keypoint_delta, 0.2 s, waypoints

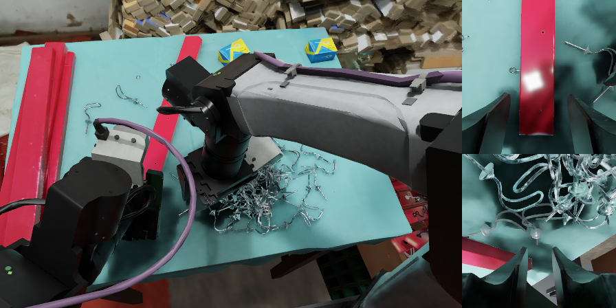R -21 512 172, -9 99 -10, 57 -3 -82, 25. L -113 498 171, 14 63 77, 98 0 -18, 58. Camera 549, 7 89 45, 100 -7 0

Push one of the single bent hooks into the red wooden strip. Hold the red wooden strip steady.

R499507501501499499496501507 L500500500496500501504500499
